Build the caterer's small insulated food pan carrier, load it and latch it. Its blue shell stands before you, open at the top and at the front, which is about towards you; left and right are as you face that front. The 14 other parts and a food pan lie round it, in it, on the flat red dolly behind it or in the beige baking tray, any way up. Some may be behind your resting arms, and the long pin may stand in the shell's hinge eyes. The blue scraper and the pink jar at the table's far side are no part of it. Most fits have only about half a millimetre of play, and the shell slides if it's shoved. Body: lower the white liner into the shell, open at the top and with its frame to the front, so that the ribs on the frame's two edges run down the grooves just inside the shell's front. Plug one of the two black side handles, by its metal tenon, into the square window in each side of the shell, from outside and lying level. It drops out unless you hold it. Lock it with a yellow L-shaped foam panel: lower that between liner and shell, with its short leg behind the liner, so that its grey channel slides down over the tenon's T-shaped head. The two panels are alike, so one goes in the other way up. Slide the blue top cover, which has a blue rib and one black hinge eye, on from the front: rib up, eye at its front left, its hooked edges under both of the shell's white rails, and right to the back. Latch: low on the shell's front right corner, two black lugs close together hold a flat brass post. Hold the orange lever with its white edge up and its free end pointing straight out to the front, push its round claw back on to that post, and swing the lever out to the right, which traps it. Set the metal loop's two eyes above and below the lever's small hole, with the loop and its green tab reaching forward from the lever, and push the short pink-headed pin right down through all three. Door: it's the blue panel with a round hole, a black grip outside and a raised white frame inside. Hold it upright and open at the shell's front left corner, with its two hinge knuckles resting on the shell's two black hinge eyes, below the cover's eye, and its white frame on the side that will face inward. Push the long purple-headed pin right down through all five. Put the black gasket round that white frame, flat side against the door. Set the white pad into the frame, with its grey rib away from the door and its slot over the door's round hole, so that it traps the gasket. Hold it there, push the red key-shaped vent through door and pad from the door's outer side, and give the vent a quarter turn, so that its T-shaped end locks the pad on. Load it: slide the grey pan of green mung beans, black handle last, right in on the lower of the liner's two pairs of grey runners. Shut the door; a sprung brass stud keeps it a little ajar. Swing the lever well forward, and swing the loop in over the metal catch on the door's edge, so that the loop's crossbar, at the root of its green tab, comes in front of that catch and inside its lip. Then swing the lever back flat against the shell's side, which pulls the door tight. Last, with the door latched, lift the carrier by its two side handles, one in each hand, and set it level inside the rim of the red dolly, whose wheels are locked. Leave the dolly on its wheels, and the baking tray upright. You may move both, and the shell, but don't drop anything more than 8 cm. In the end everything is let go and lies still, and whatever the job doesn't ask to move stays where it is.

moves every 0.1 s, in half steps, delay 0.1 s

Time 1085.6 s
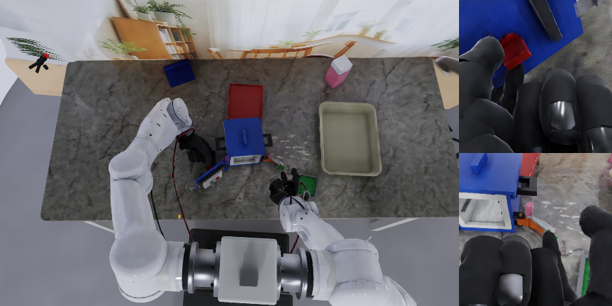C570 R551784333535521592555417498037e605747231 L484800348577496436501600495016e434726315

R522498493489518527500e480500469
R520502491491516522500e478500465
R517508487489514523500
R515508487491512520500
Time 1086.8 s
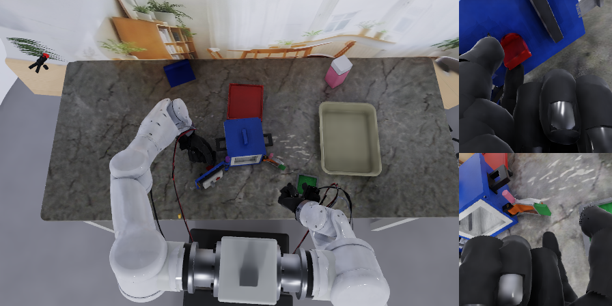C570 R560793324539555574588453488037e593743211 L485800347577495436502600495016e434725315

R522534467493518522500
R522536467493516522500
R520534467493516524500
R521532469493516520500
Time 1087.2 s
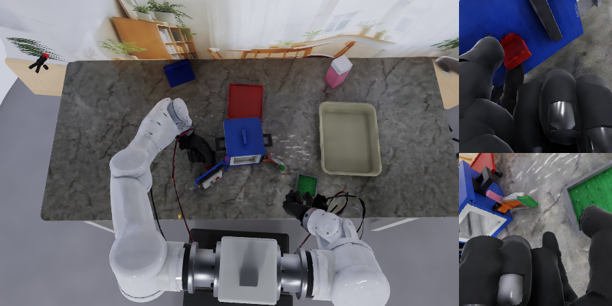C570 R563799318536565567593470480037e587740204 L484800347577495436501600495016e434724316

R519526473493514516500
R513522479495510514500e463500486
R507514488496506508500e466504492
R508512490496506506500
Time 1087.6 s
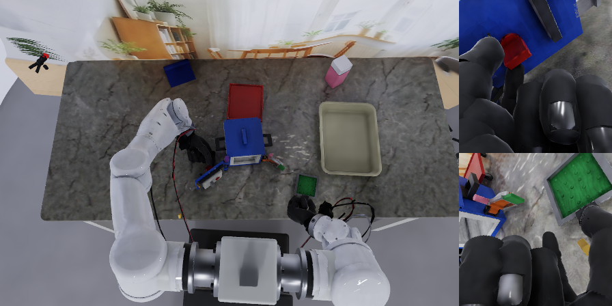C570 R566803314533571562594480473037e582739200 L484800347577495436501600494016e434724316

R505510488498506508500
R507512486498506508500
R507514486496506508500e466504496
R507512488496506508500e458508498
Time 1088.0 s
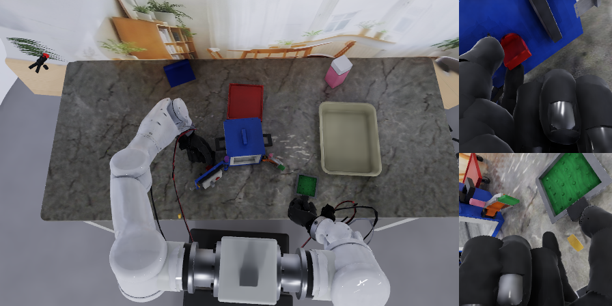C570 R567805312531574560594485470037e578739199 L484800347577495436501600495016e434724316

R506510492498506508500 Le500490506
R504506496 Le500490506
L496502498
hold
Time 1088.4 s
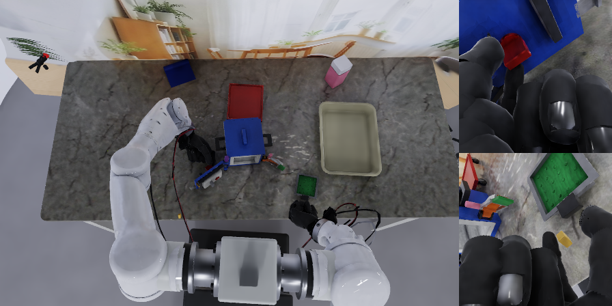C570 R568807310530575559594488468037e574740199 L484800348577496436501600495016e434723316

hold
hold
hold
hold
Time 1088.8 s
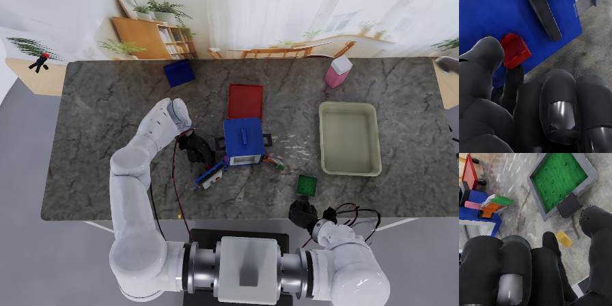C570 R568807310529576559594488468037e574740199 L484800347577495436501600495016e434723316

hold
hold
R502514506500500500491
R504528510500500500491
